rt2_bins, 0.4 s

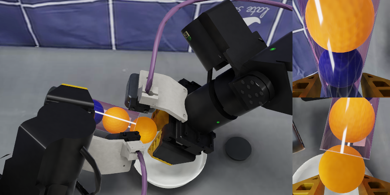R 308 32 69, 3 64 -77, 100 -7 -1, 33. L 334 150 104, 91 -3 -40, -39 21 -90, 41. Camera 7 49 583, 59 -1 -81, -1 -100 0

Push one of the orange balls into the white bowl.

0 128 128 129 130 126 128 130 128 127 128 128 127 129 255
